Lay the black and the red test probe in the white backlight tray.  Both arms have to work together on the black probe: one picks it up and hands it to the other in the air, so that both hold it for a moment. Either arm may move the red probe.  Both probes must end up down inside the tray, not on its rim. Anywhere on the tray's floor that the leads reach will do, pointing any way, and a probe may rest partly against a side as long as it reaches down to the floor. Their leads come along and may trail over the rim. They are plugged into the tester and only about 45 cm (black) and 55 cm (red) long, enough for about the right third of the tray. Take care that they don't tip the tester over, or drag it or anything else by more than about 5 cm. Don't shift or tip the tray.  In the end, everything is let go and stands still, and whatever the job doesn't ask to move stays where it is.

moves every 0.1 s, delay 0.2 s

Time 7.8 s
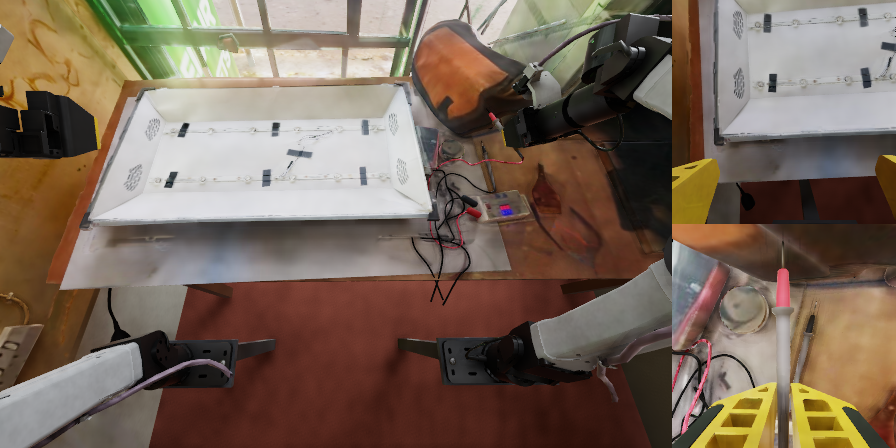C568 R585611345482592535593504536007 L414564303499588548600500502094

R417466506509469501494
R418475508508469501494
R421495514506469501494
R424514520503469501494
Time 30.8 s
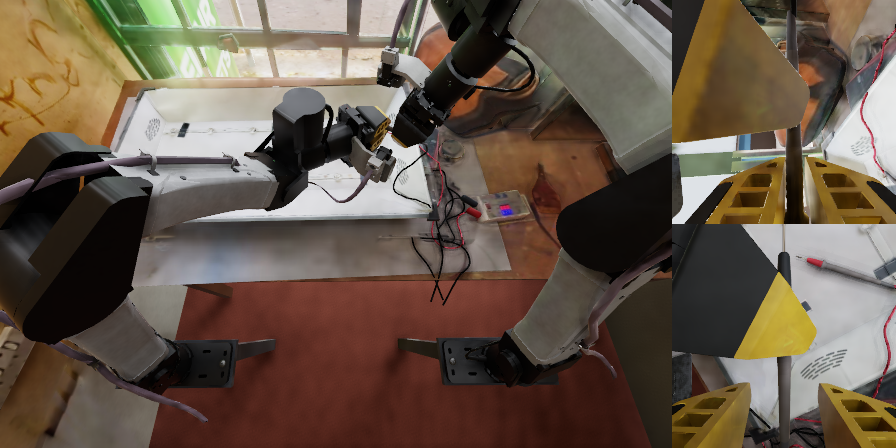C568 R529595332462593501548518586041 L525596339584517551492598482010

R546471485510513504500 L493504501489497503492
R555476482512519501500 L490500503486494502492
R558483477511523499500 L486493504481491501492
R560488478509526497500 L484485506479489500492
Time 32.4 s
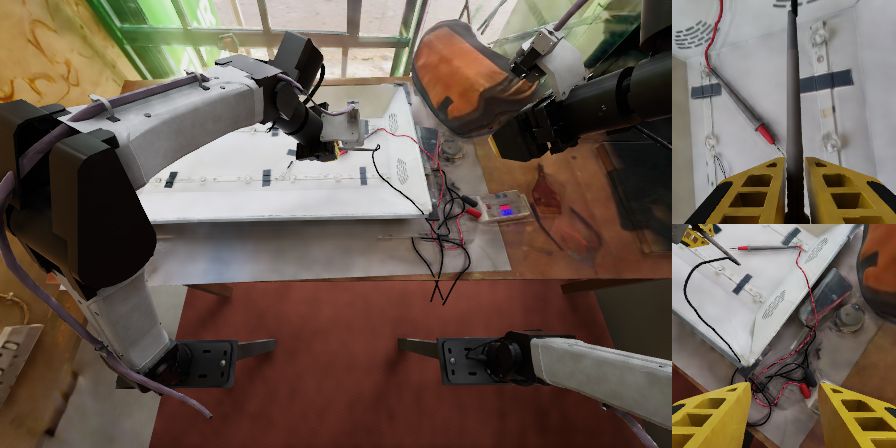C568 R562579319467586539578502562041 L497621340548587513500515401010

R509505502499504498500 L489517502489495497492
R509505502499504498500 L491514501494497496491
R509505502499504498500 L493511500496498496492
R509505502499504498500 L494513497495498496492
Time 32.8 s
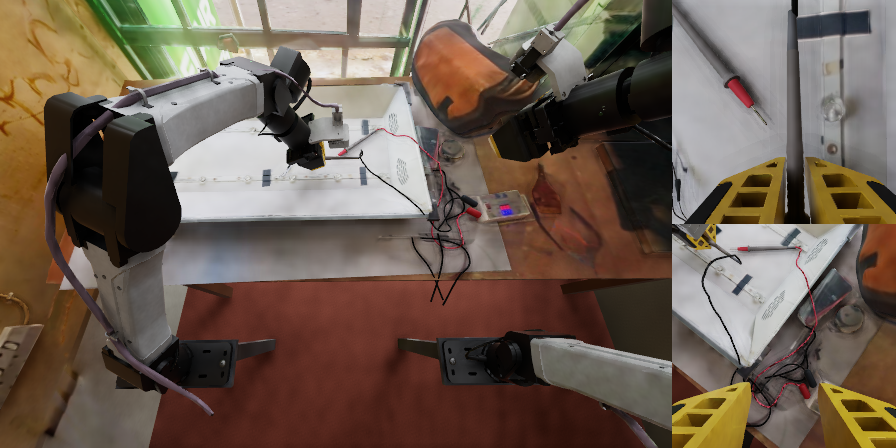C568 R562578319467586540578502562041 L492629341546589505506502400010

R509505502499504498500 L493515493494499497492
R508505502499504498500 L494515493494499498492
R505504501500502498500 L495512493495499498492
R503503501 L496509493495499498492
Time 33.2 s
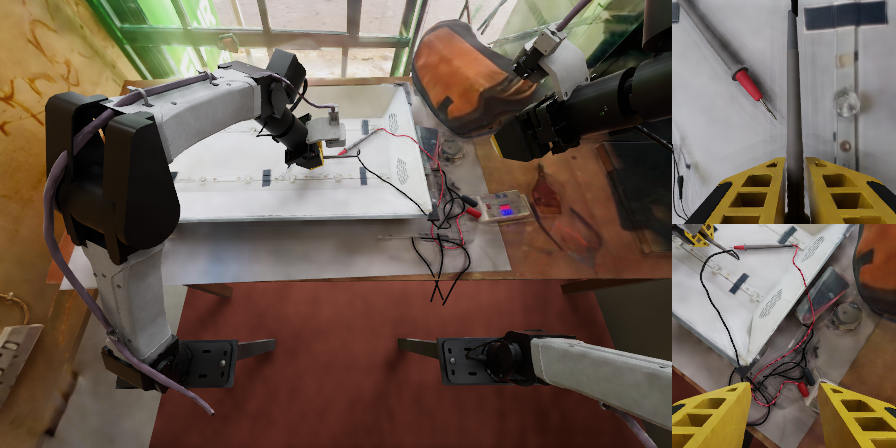C568 R564579319469586540580501560041 L491631342547588505507502400010

R502502500 L496507493495499498492
R502501500 L496506494495500498492
L496506494495500498492
L496506494495499498492
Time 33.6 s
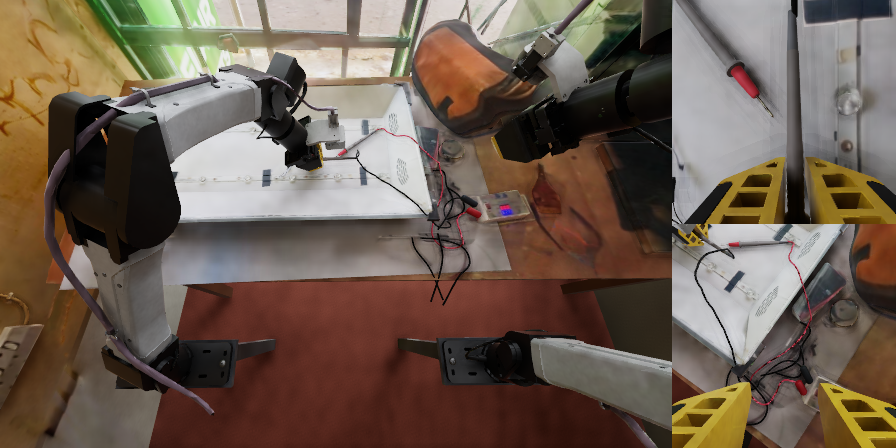C568 R564580319470587540580501560041 L491632342547588505507502400010

L496505494496499498492
L496505494496499498492
L496505494496499498492
L496504494496500498492
L496504494496500498492
L497502496496500498492
L498503495496500498492
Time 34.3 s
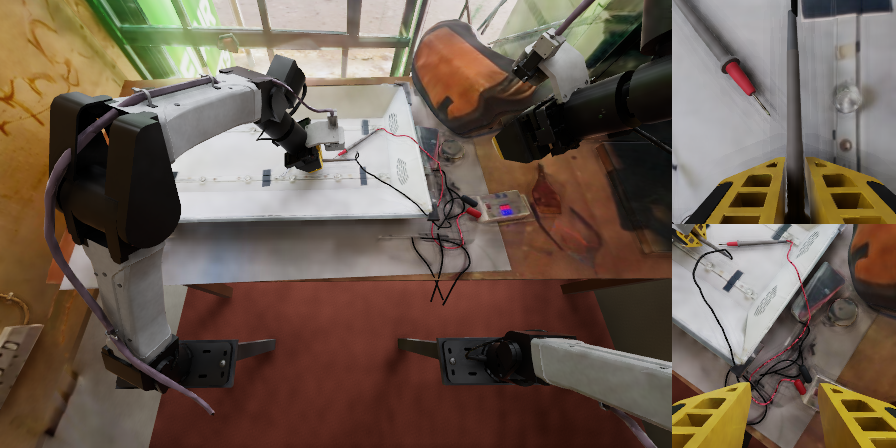C568 R565580319470586540580500559041 L491632342547588504507501400010

L498503495497500498491
L498503496497500498492
L498503496497500498492
L498502496497500498492
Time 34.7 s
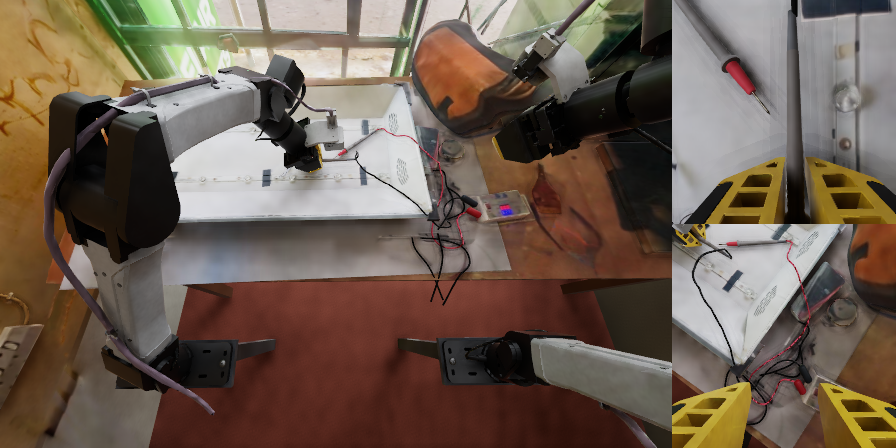C568 R565580319470586540580500559041 L491632341548588504507500400010

L498502496497500499492
L498502496497500499491
L498502496497500499492
L498502496497500499492
L498502496497500499492
L498502497
L499502498
L500502498
L500502498
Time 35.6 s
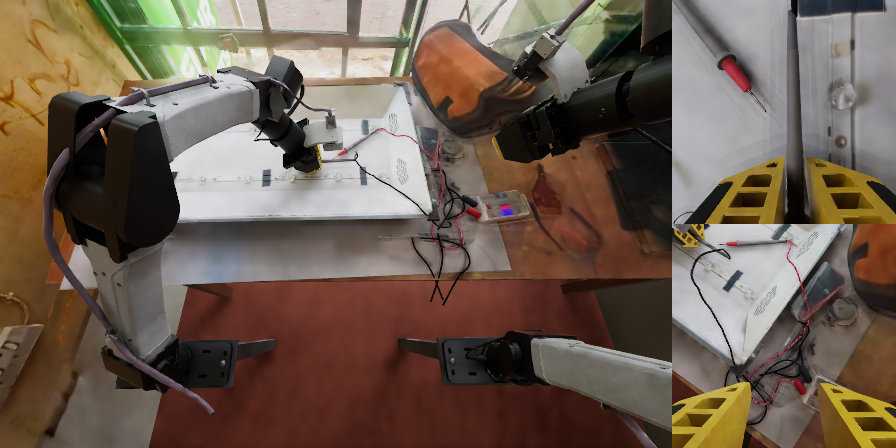C568 R565580319470586540580500559041 L490632341548588503508499400010

L500502499499500499523
L500502499499500500523
L499503498499500500517
L499503499
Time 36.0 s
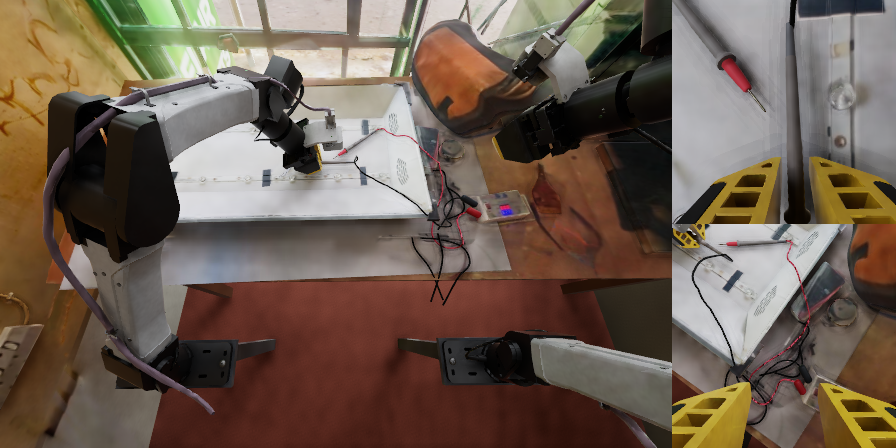C568 R565580319470586540580500559041 L490632341549587502508498400031

L499502499
L499503499
L497494498
L495486498
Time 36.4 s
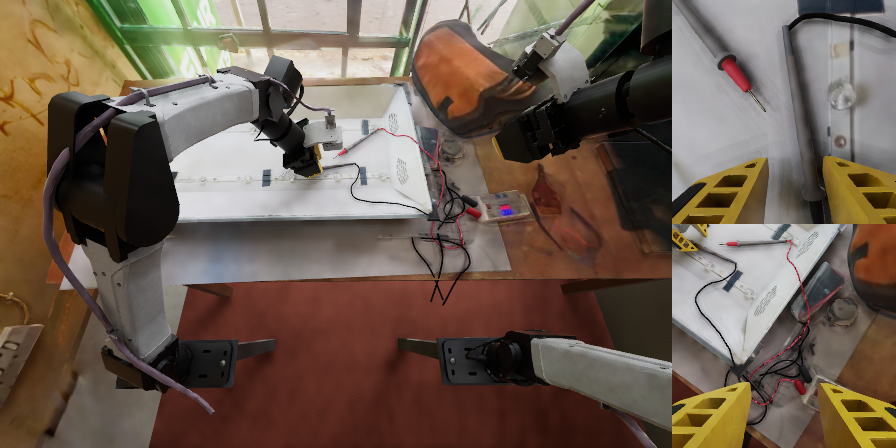C568 R565580319470586540580500559041 L490632341549587502508498400032

L493470498
L492453500503500498500
L493434497507501497500
L494420492510501496500
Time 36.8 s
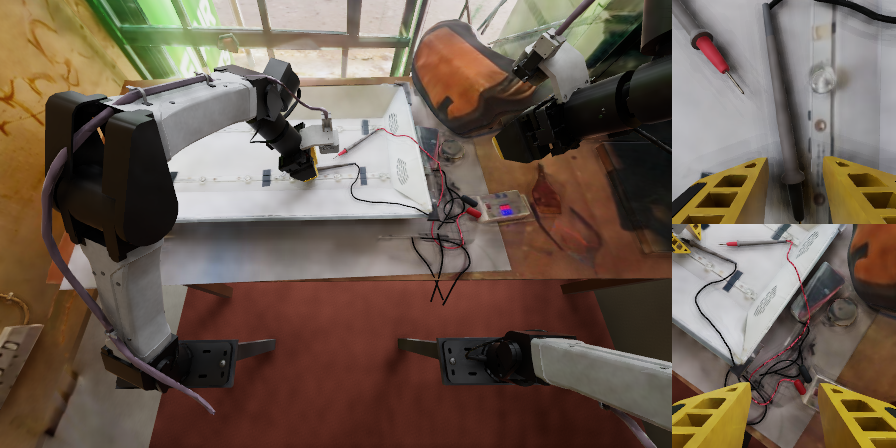C568 R565580319470586540580500559041 L487632337546589495509490401032

L497419490511501495500
L498428489510501496500
L499446492508501497500
L500460494507501497500
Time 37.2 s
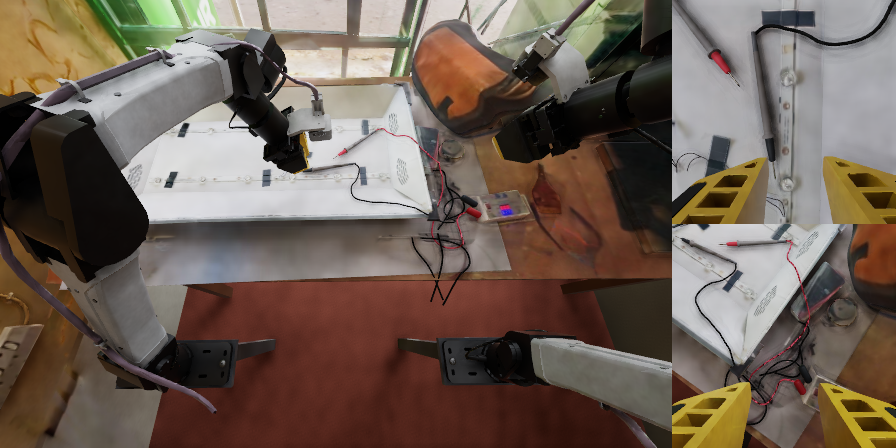C568 R565580319470586540580500559041 L484613331547588498509493401032

L501470498506501498500
L502475500506501498500
L502477502507501498500
L503477502507501497500
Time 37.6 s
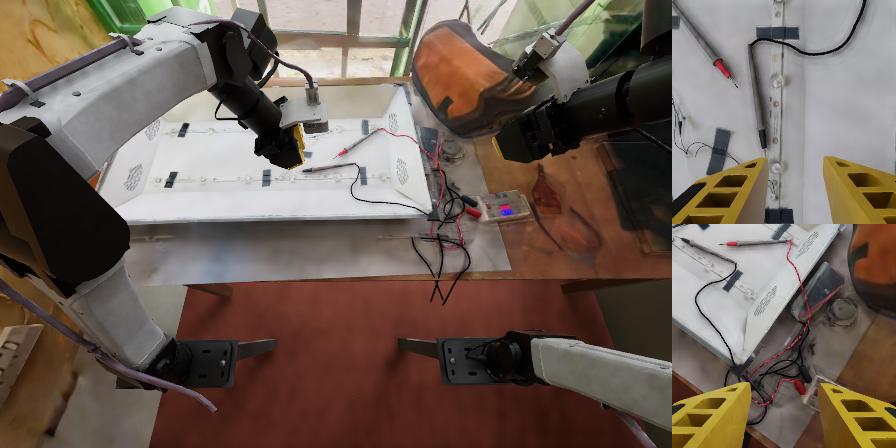C568 R565580319470586540580500559041 L483609329547588497509492401032

L503477502507501498500
L502477502506501498500
L502478502506501498500
L503478503507501497500
L503478503507501497500
L502478501506501498500
L502478501506501498500
L502478502506501498500
L502478502507501498500
L503478502507501497500
L502478501506501498500
L502478501506501498500
L502478502506501498500
L503479502506501498500
L503478502507501498500
L503478502507501498500
L502479502506501498500
L502479502506501498500
L502479502506501498500
L502478502506501498500
L502478502506501498500
L502480502506501498500
L502483501505501498500
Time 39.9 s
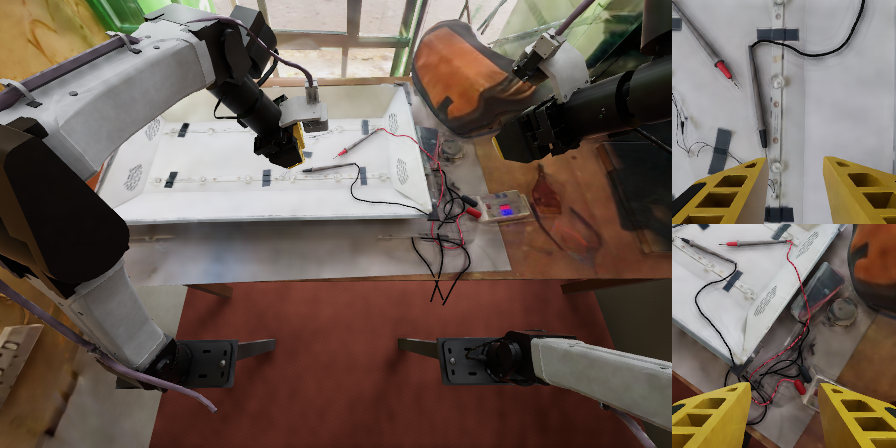C568 R565580319470586540580500559041 L484607330547588499509494401032

L502485501505501498500
L502485500504501498500
L502485500504501498500
L502486500504501498500
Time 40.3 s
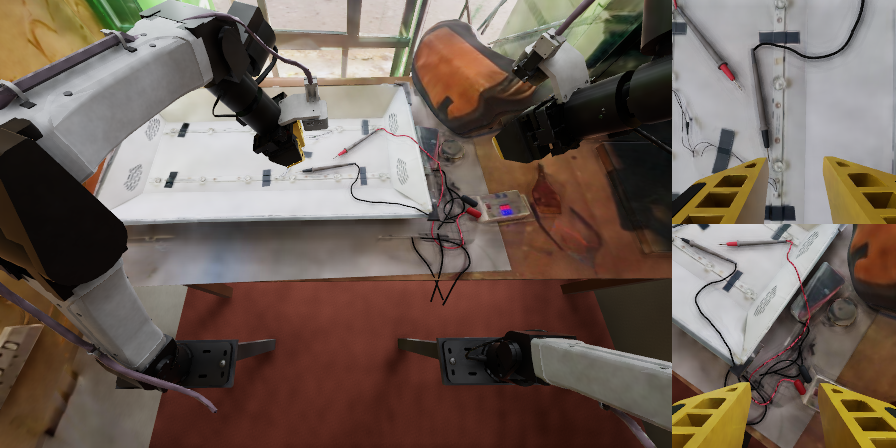C568 R565580319470586540580500559041 L484607330547588499508494401032

L502486500504501499500
L502486500504500499500
L501486500504500499500
L501486500504500499500
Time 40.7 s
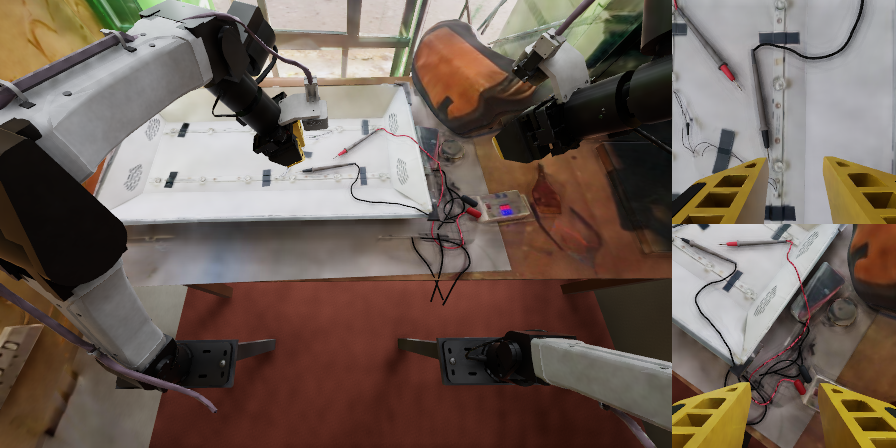C568 R565580319470586540580500559041 L484607330548588499508494400032

L502486500504500499500
L501486500504500499500
L501487500504500499500
L502487500504500499500
